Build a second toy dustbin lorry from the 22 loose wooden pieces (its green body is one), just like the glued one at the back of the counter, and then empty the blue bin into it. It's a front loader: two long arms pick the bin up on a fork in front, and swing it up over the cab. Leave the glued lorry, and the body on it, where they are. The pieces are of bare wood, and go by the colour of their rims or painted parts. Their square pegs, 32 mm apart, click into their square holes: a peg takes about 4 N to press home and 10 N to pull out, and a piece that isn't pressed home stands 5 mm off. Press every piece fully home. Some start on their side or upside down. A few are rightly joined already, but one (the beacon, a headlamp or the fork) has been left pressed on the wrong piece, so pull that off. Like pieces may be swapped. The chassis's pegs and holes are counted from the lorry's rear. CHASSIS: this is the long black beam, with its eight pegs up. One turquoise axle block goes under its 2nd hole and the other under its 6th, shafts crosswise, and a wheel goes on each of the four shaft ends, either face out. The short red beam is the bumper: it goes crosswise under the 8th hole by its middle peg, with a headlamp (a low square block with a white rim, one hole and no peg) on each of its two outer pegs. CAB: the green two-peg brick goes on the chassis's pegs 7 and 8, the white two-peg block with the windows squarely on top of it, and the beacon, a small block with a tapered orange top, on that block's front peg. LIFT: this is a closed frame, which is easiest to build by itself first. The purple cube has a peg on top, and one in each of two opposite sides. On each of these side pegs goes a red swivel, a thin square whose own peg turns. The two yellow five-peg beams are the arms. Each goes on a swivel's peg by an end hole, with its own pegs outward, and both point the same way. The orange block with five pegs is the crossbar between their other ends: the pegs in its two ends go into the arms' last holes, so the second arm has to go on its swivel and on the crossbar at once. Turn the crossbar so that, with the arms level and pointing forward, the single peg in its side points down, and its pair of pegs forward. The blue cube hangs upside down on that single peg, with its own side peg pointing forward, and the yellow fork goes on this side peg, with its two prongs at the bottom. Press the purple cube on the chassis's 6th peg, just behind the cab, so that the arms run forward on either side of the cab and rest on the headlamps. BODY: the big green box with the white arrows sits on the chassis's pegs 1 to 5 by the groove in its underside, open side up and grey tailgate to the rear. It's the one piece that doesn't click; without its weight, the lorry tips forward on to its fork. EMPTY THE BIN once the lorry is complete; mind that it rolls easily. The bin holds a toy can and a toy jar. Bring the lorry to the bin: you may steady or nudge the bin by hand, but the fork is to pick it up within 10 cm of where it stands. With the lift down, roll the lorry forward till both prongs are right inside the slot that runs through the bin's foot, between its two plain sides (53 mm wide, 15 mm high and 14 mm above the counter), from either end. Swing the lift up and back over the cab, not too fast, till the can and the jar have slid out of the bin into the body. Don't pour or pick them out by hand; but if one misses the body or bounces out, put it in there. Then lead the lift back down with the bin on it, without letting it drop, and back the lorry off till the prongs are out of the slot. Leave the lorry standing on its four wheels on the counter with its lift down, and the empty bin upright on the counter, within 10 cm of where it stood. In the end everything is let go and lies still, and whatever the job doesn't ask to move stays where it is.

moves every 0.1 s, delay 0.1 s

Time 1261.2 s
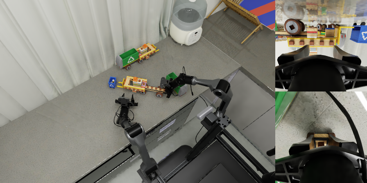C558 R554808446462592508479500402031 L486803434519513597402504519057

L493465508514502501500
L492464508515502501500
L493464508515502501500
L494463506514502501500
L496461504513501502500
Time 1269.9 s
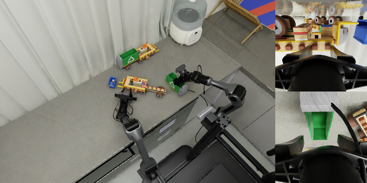C558 R578790462465580549417497445077 L485801447521500598402500521044

R501503503
R500502502503498498500
R499502502503497498500
R499502502502497498500
R500501502502497498500
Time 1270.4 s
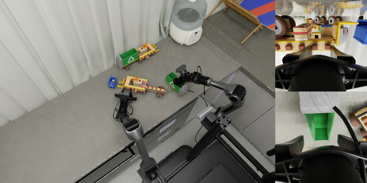C558 R578790462465580549416497445077 L485801447521500598402500521044

R500502501502498498500
R500502501
hold
hold
hold
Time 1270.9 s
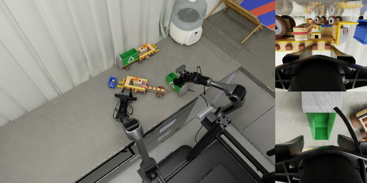C558 R578790462465579550417500444077 L485801447521500598402500521044

hold
R498511503
R496519506
R496523507
R498516506
R499513506
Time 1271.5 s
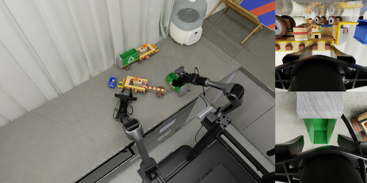C558 R576797464465579550418499443077 L485801447521500598402500521044

R500511506
R500512506
R500511505
R501507504
R502507504
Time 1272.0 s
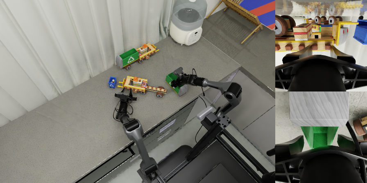C558 R575800465465579550418499443077 L485801447521500598402500521043

R502507504
R502509504
R502508504
R502505503
R503502502
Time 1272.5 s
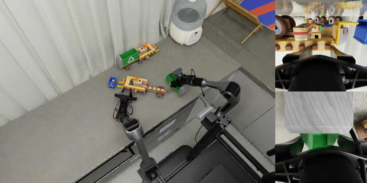C558 R575803466465579550418499443077 L485801447521500598402500521043

R503501502
R503501502
R503501502
R503500501
R502500501
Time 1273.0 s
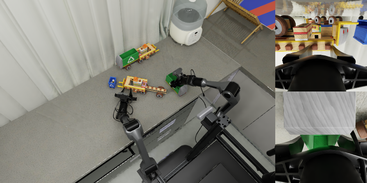C558 R575803466465579550417499444077 L485801447521500598402500521043

hold
hold
R501500500500500500460
R501500499500500500460
R501500499500500500460
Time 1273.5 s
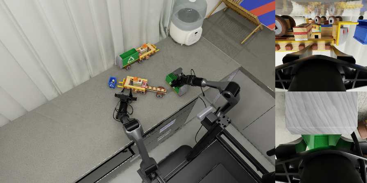C558 R575803466465579550417499444058 L485801447521500598402500521043

R501500499500500499460
R501500499500500499460
R501500499500500499460
hold
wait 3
R500488500
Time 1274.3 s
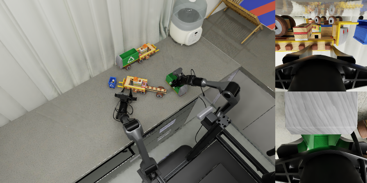C558 R575803466465579550417499444058 L485801447521500598402500521043

R500475500500500500490
R494463498501494501490
R486453496502489503490
R470445493504482505490
R460442490504479506490
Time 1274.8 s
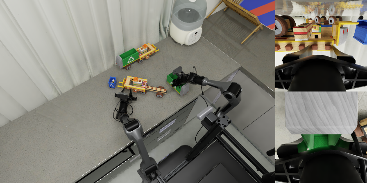C558 R574795464466583545422502437058 L485801447521500598402500521043

R453445485504477507490
R449449482504476507490
R450457482503477507490
R451464483503479506490
R460470488502484506490
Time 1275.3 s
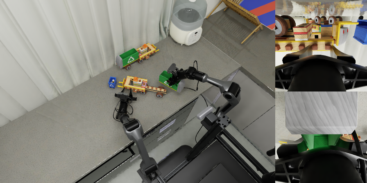C558 R558781456453582531446501416058 L485801447521500598402500521043

R460473488502484507490
R460473488502484508490
R464474489503485508490
R467479490503486509490
R471484491502487509490
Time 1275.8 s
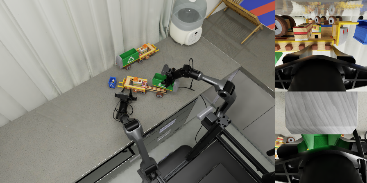C558 R548779451449583520465501406058 L485801447521500598402500521043

R473486493502488509490
R475484495502490510490
R479483498502494511490
R482482501502497511490
R485483502502499511490
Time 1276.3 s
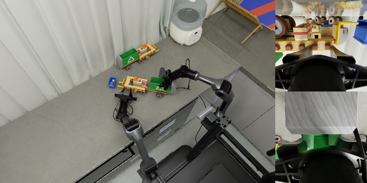C558 R544783448447584512478500402058 L485801447521500598402500521043

R486485503502500511490
R487488503502501510490
R488488503502501510490
R488485503501501510490
R488482503501501510490
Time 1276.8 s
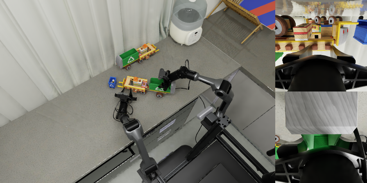C558 R543785448447584512479500402058 L485801447521500598402500521043

R488481503502501510490
R489481503502501510490
R489480503501501510490
R489479503501502510490
R491481503502502509490
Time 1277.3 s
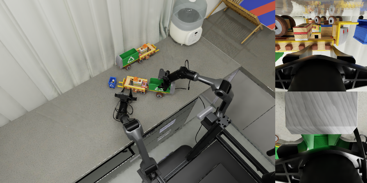C558 R542785448444582512479500402058 L485801447521500598402500521043

R493484503502501507490
R496487502501501505490
R498491500
R499494501
R500496501
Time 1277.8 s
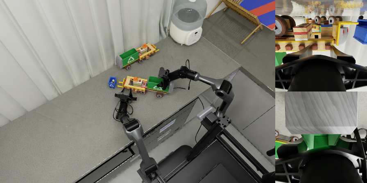C558 R540782448440579513478499402058 L485801447521500598402500521043

R500498501
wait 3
R498505500
R497510501500500501490
R496513501
R497517500
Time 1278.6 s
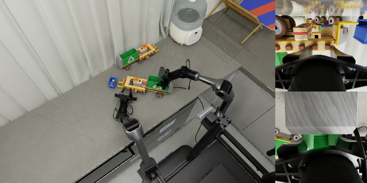C558 R539781449438577514478500403058 L485801447521500598402500521043

R498518499
R498518497
R499518499
R500518501
R499517499
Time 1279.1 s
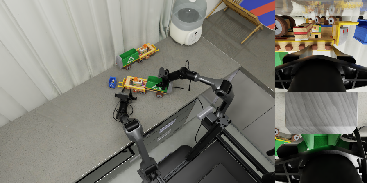C558 R539783449437577514477500403058 L485801447521500598402500521043

R499517497
R499517498
R499517499
R499517498
R499517498
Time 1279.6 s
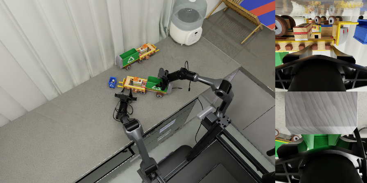C558 R538785450437576515477500403058 L485801447521500598402500521043

R499517498
R499517498499499497490
R499516498499499497490
R500516498499499497490
R500516498499499497490
R500516497499499497490
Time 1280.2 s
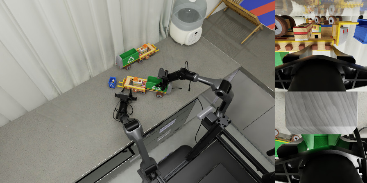C558 R538785450437576515477500403058 L485801447520500598402499520043

R500515498499499497490
R501515497499499497490
R503515497498500496490 L500500500500500500468
R506515497498499494490 L498500500500500500487
R507515497498499494490 L498500500500500500489
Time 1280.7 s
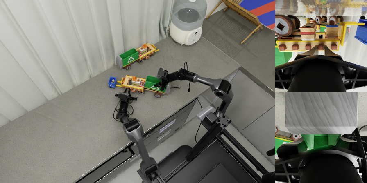C558 R536784450435574516477501403058 L486801447521500598402500521012

R506514497497500495490 L498500500500499500489
R506514497497500495490 L498500500500499500489
R506513497498500495490
R506513497498500495490
R506513497497500495490
R506513497497499495490
R506513497497499495490
R503504499498500497490
R501494501498501499490
R501497501
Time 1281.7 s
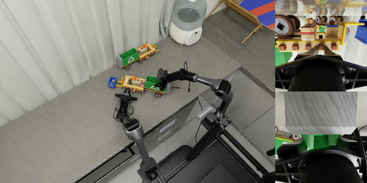C558 R536785450435574516477501403058 L486801447521500598402500521012

R500499500
R500499499
R500500498
R500501496
R499501495
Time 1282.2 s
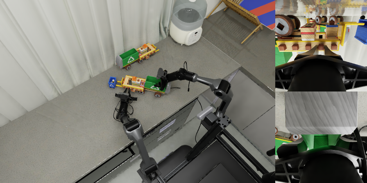C558 R536785450436575516477501403058 L486801447521500598402500521012

R499501494
R499501493
R500501493
R500501493
R501502496
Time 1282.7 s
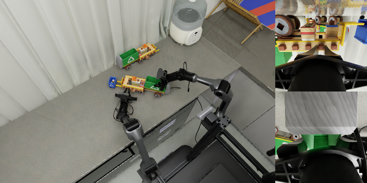C558 R536785450436575517477502403058 L486801447521500598402500521012

R502503498
R502504499498500500490
R502504498498498500490
R501505498498501499490
R500506499497505498490
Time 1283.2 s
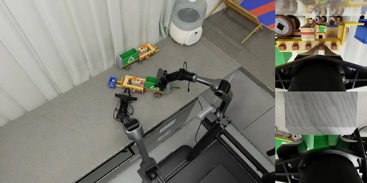C558 R536785450435575516478502403058 L486801447521500598402500521012

R499507498497503497490
R498508497497500496490
R498510497497499497490
R498511497498500498490
R498510497
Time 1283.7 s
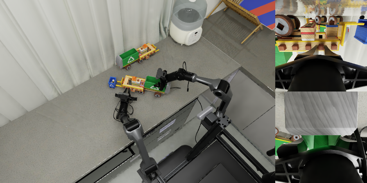C558 R535785450437576517476502403058 L486801447521500598402500521012

R498510497498500498490
R499510498498500498490
R499510498498500498490
R499509498498500498490
R499509498498500498490
R499509498498500498490
R499509497498500498490
R499510497498500498490
R499509498498500498490
R499509498498500498490
R499509498498500498490
R499509497498500498490
R499503497498500498490
R499497498498500498490
R500495497498500498490
R501492496
R501492496
R500490497
